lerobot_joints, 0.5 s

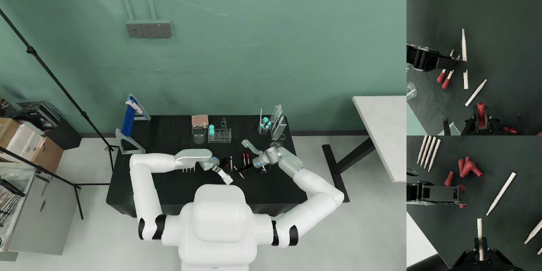R joints 68 59 -91 -91 92 52 19, 390 -149 64, -3 60 -80, 52 -68 -52, 5. L joints -81 21 112 -92 2 16 -28, 428 -72 65, 29 -51 -81, -54 61 -58, 11. Camera -120 35 1283, 53 3 -85, 4 -100 -1
{"right_j1.pos": 68.4, "right_j2.pos": 59.3, "right_j3.pos": -91.0, "right_j4.pos": -90.8, "right_j5.pos": 92.3, "right_j6.pos": 52.3, "right_j7.pos": 18.8, "right_grip.pos": 7, "left_j1.pos": -81.0, "left_j2.pos": 21.2, "left_j3.pos": 111.7, "left_j4.pos": -92.5, "left_j5.pos": 1.8, "left_j6.pos": 15.7, "left_j7.pos": -28.0, "left_grip.pos": 15}

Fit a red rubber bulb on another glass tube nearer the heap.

{"right_j1.pos": 70.4, "right_j2.pos": 55.8, "right_j3.pos": -95.1, "right_j4.pos": -82.7, "right_j5.pos": 79.6, "right_j6.pos": 51.5, "right_j7.pos": 40.6, "right_grip.pos": 0, "left_j1.pos": -75.8, "left_j2.pos": 23.2, "left_j3.pos": 111.7, "left_j4.pos": -96.4, "left_j5.pos": 5.3, "left_j6.pos": 22.5, "left_j7.pos": -17.9, "left_grip.pos": 0}
